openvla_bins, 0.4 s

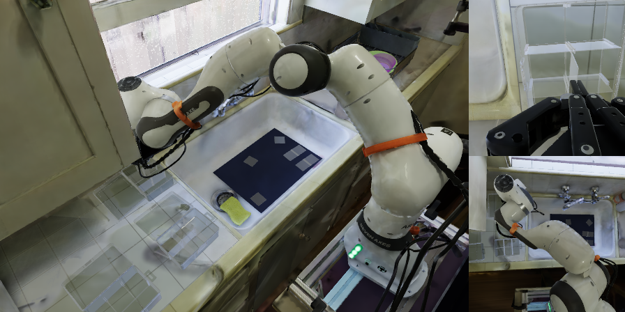R -313 32 1044, -10 65 76, -73 47 -50, 1. Camera 868, 0 -69 -73

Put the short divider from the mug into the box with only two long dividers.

128 130 130 128 128 128 0
